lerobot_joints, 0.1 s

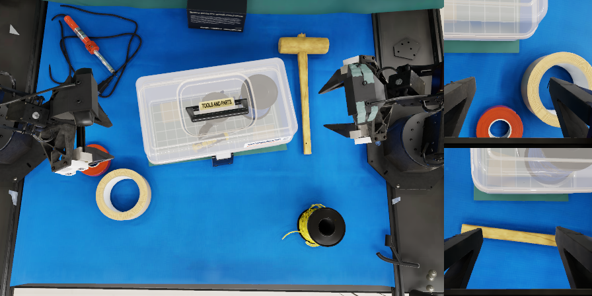R joints -12 -42 55 4 44 -27, 42 -223 169, 6 55 -83, 97 17 18, 60. L joints -8 -36 52 3 42 -23, -33 200 171, -4 -54 -84, -97 -17 15, 61. Camera -168 10 793, 20 -4 -98, 2 -100 5
{"right_j1.pos": -11.5, "right_j2.pos": -42.1, "right_j3.pos": 55.0, "right_j4.pos": 4.3, "right_j5.pos": 43.9, "right_j6.pos": -26.8, "right_grip.pos": 98, "left_j1.pos": -8.4, "left_j2.pos": -36.5, "left_j3.pos": 52.0, "left_j4.pos": 3.5, "left_j5.pos": 42.0, "left_j6.pos": -23.0, "left_grip.pos": 99}

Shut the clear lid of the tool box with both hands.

{"done": true}
